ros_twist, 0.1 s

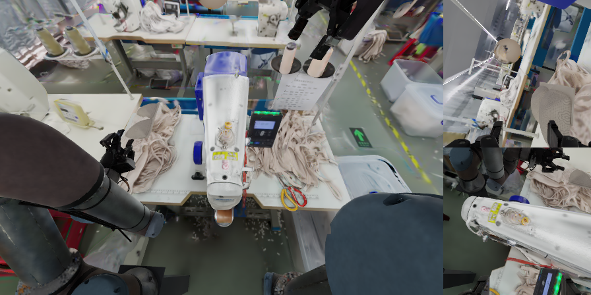R 442 -139 581, -10 33 -94, 95 31 1, 78. L 494 412 217, 99 7 -11, -9 -27 -96, 50. Camera 79 0 745, 58 4 -81, 5 -100 -2

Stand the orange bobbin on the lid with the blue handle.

right_twist: {linear: {x: 0.000, y: 0.000, z: 0.000}, angular: {x: 0.00, y: 0.00, z: 0.00}}
right_gripper: {position: 0.078}
left_twist: {linear: {x: 0.000, y: 0.000, z: 0.000}, angular: {x: 0.00, y: 0.00, z: 0.00}}
left_gripper: {position: 0.050}
